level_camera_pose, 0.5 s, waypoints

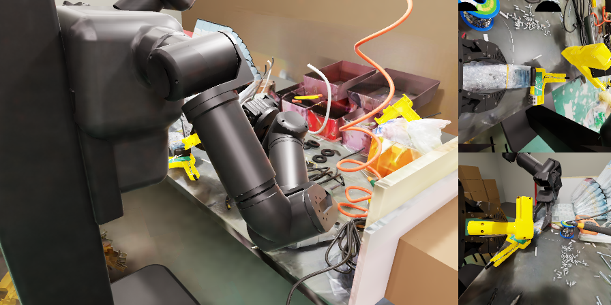R -85 474 983, -64 52 57, 39 86 -34, 30. L -172 577 1166, 20 80 -57, -94 -1 -34, 54. Camera 602, 0 47 88, 100 0 0
R479619496436552557539586466030 L457644542520580443406499466054

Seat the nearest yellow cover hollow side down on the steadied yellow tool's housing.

R466625497445574539578562492000 L457644542520580443406499466013
